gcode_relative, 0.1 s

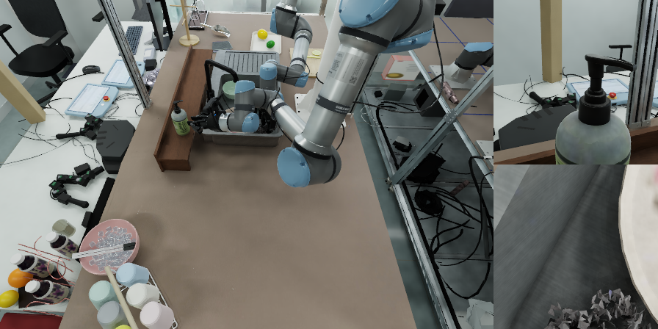R 302 202 45, -4 23 -97, 48 -85 -22, 56. L 646 317 204, 87 -35 -34, -37 -93 0, 29. Camera 378 1117 1003, 2 -58 -81, -100 -4 1

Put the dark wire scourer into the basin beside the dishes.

T1 G91 G1 X0.0 Y1.1 Z-1.9 A0.0 B0.0 C0.0 S15.6
T2 G91 G1 X0.0 Y0.0 Z0.0 A0.0 B0.0 C0.0 S29.9
